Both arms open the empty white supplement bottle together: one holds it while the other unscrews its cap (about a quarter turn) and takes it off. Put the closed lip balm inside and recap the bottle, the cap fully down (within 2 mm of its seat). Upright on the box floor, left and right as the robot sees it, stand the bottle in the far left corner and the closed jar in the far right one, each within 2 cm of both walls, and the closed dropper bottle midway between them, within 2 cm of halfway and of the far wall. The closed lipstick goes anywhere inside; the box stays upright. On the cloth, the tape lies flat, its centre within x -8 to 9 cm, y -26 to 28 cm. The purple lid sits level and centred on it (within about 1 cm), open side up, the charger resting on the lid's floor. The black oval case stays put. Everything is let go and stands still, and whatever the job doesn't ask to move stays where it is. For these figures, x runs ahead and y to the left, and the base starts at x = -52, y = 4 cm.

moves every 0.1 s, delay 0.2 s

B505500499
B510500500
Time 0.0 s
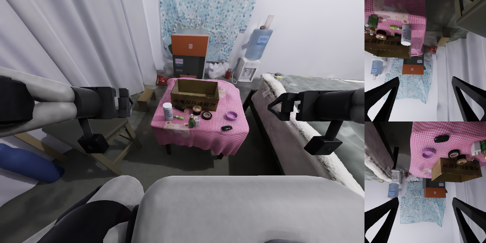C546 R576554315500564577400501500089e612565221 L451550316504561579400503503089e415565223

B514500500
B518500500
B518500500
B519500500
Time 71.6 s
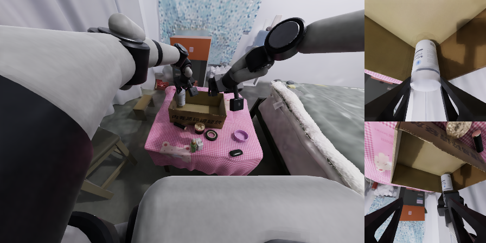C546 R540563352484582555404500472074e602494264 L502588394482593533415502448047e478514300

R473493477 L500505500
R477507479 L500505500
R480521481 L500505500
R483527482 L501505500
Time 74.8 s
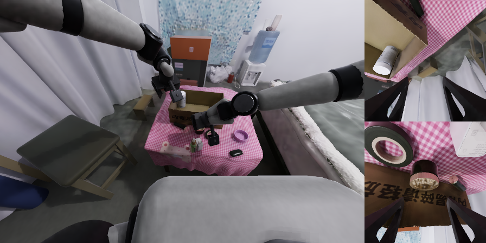C546 R526597340485582556404501473071e599506278 L482572360482593533415502448057e452489273

L496498493e492500494
L496499493
L496499494
L497499494
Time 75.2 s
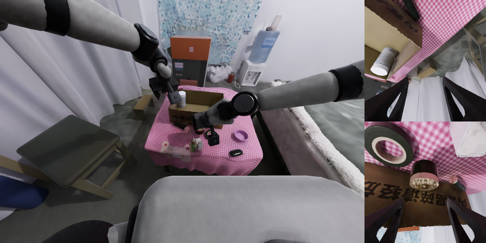C546 R526597340485582556404501473071e599506278 L481572358483593532415503448057e450488270

L496498497
L497499498
L498500499
hold
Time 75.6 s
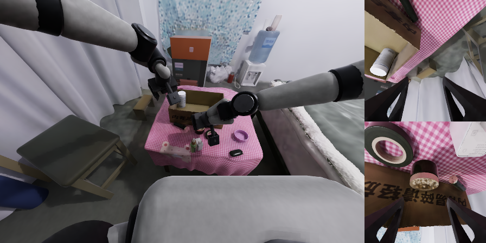C546 R526597340485582556404501473071e600507278 L481571357484593532415503448057e450488269

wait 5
R502509500
R503518499
R502527497
R499529498
R498521500
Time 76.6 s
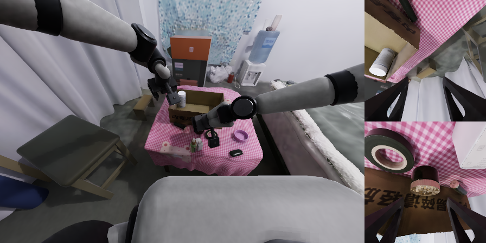C546 R527603339485582556404501473071e600509280 L480571356483593533415503448057e449488269

R498515499
R498506500500500501460
R498503500500500501460
R498501500499500501460
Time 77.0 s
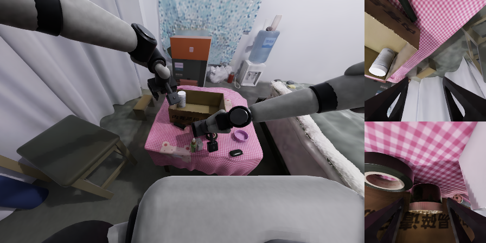C546 R527609339485582556404501473057e599513282 L480571356483593532415503448057e449488269

R498501500499500501460
R498501500500499500460
R499501500500499500460
R499492496
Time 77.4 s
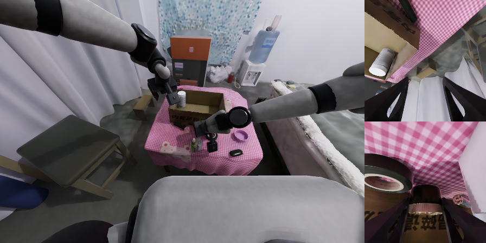C546 R527609339485582556404501473054e599513282 L480571356483593532415503448057e449488269

R499483494
R500465495500503500490
R501454496500506500490
R501442503502510500490
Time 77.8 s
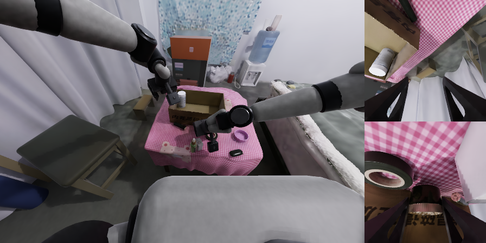C546 R527605336486583554403500474054e600509279 L480571356483593532415503448057e449488269

R502439504502512500490
R503439504502513500490
R504440505502513499490
R510458517501516499490
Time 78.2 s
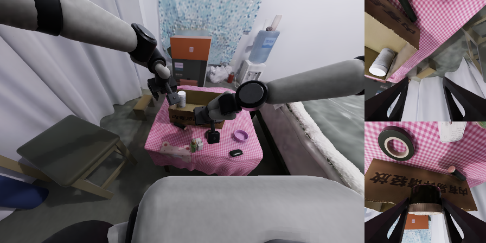C546 R527582337494582556401500489054e601501273 L480571356483593532415503448057e449488269

R514475527501518500490
R519494533500518500490
R516501532500516500490
R510503523500512500490
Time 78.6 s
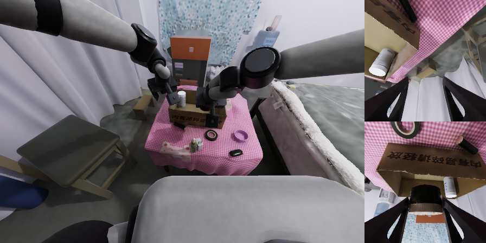C546 R532571345507582557401501512054e599497271 L480571356483593532415503448057e449488269

R510503524500512500490
R513502529500514500490
R511501526501512501490
R511503523500512501490
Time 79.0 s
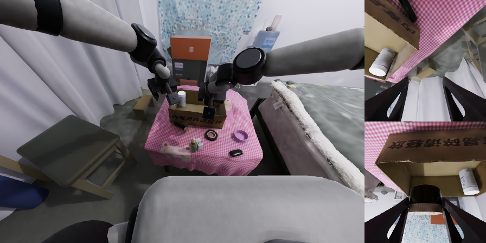C546 R538573356518582555405501531054e597500277 L480571356483593532415503448057e449488269

R512503527500514500490
R510501526501512500490
R510503524500512501490e493513516
R512504528499514501490
